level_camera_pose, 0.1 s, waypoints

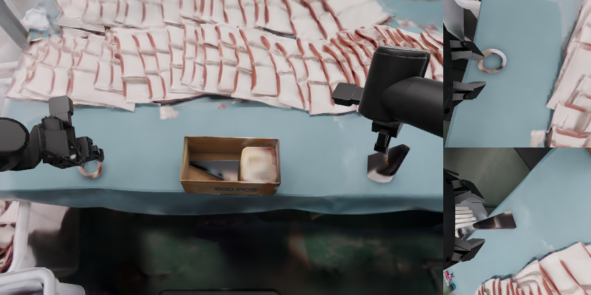R 429 662 338, 39 91 -9, 52 -14 84, 73. L -367 766 322, -5 98 20, 97 0 25, 44. Camera 853, 1 91 42, 100 -1 0
R607665334539591491552486584073 L408692330495598520597500525044

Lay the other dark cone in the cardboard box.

R612665334546588484550490586073 L408692330495598520597500525046
